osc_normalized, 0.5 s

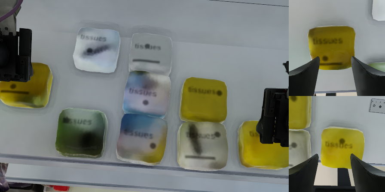R 205 -271 129, 54 1 -84, 2 -100 -1, 55. L 322 262 117, 55 -6 -83, -8 -100 1, 55. Camera 18 9 705, 39 -3 -92, 2 -100 4

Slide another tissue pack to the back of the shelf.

[0.216, 0.309, 0.018, -0.004, 0.015, -0.060, -0.27, -0.271, -0.337, 0.034, 0.013, 0.123, 0.006, -0.27]
